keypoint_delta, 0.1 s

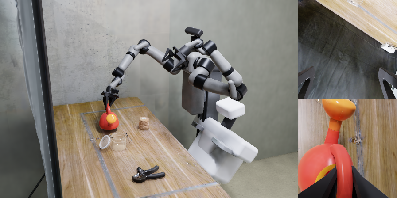R -254 693 1733, -13 76 -64, -89 -37 -26, 18. L 106 386 1583, -76 60 -27, 58 41 -70, 89. Camera 845, 0 34 94, 100 0 0

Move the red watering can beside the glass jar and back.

R501514496484494496515507505 L500500500503502497497498503
